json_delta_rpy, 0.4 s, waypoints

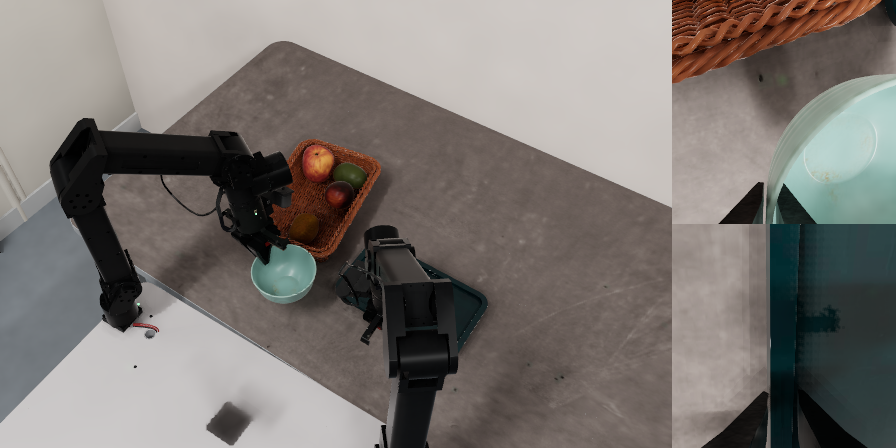R 259 -136 28, 16 -1 -99, 99 -2 16, 13. L 210 119 89, -7 -26 -96, -19 -95 27, 5. Camera -364 -411 1154, 53 34 -78, 54 -84 0

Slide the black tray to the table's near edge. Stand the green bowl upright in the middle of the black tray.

{"right": {"position": {"x": -111.4, "y": 46.2, "z": 0.8}, "rotation": {"roll": 0.0, "pitch": -0.4, "yaw": 0.1}, "grip": 0.00}, "left": {"position": {"x": -19.1, "y": 104.7, "z": 5.2}, "rotation": {"roll": -0.1, "pitch": 0.0, "yaw": 0.2}, "grip": 0.00}}
